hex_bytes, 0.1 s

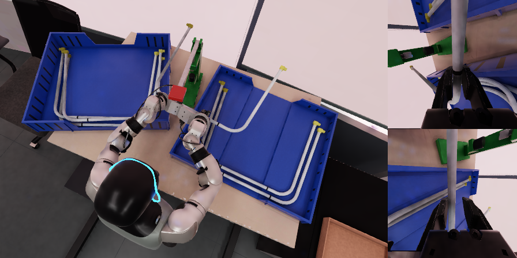R 74 814 424, 20 68 70, 34 -72 60, 27. L -53 828 502, 42 72 55, -36 69 -62, 13. Camera 964, 4 92 40, 100 -4 0

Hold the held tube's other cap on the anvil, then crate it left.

7FB8017FE800800800A567FC806801800800800FFF
